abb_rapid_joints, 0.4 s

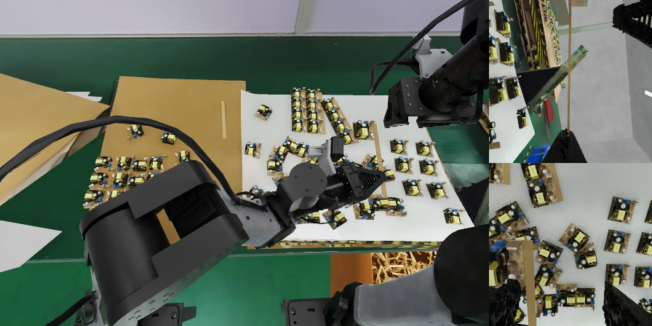R joints -21 95 101 -81 0 -17, 323 -328 175, 23 -8 -97, -9 -99 6, 59. L joints -59 120 56 67 16 -81, 240 -288 111, 25 -97 4, -16 0 99, 2. Camera 45 -18 523, 49 -2 -87, -3 -100 1
T_ROB_R: MoveAbsJ [-20.9,95.2,100.6,-80.7,-0.3,-16.5], vmax, fine, tool0;
T_ROB_R: g_MoveTo 58.7;
T_ROB_L: MoveAbsJ [-59.4,120.4,56.3,66.5,15.8,-80.8], vmax, fine, tool0;
T_ROB_L: g_MoveTo 1.6;

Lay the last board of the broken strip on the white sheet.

T_ROB_R: MoveAbsJ [-12.5,89.7,95.0,-78.3,-1.6,-7.6], vmax, fine, tool0;
T_ROB_R: g_MoveTo 58.6;
T_ROB_L: g_MoveTo 0.0;
